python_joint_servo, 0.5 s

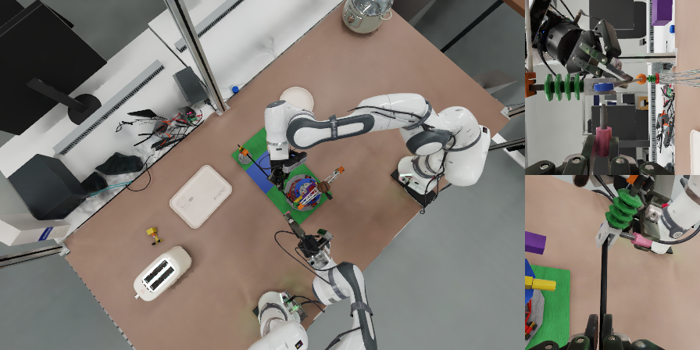R joints 25 50 29 -56 27 95 -142, 413 105 279, -61 45 -65, 11 86 50, 6. L joints -11 -29 -71 -159 91 121 -63, 306 168 298, 99 -11 0, 0 0 -100, 12. Camera 409 205 1181, 10 -9 -99, -68 -74 0
right.servo_j([0.430, 0.876, 0.506, -0.985, 0.467, 1.661, -2.482])
right.gripper.move(0.006)
left.servo_j([-0.195, -0.501, -1.247, -2.779, 1.594, 2.115, -1.095])
left.gripper.move(0.012)

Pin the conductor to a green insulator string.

right.servo_j([0.399, 0.842, 0.522, -1.067, 0.495, 1.719, -2.517])
right.gripper.move(0.000)
left.gripper.move(0.000)
